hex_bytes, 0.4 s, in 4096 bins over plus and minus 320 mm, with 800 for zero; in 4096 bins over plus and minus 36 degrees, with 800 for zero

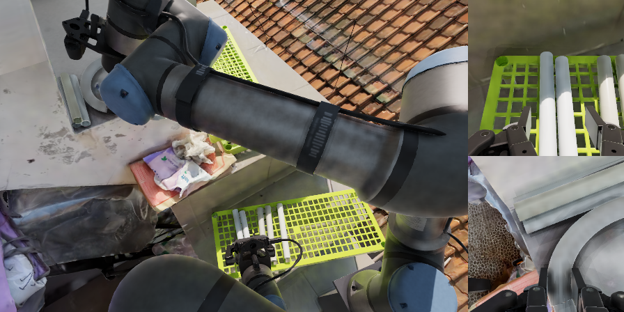R -285 427 415, -49 87 -6, -10 1 99, 24. L 26 790 200, -14 70 70, 98 1 18, 54. Camera 911, -1 84 54, 100 1 0

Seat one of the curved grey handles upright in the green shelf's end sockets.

8187DD785800800800FEE800800800800800800614
